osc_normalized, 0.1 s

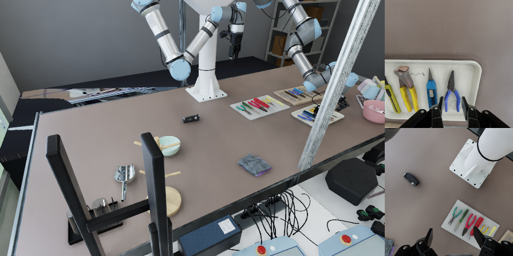R 323 0 361, 0 0 -100, -56 83 0, 88. L 719 414 64, -34 -1 -94, 5 -100 0, 42. Camera 1445 -870 789, -74 38 -56, 45 89 0

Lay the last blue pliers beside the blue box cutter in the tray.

[0.000, 0.000, 0.000, 0.000, 0.000, 0.000, -0.99, -0.002, 0.001, 0.104, 0.000, 0.000, 0.000, -0.89]
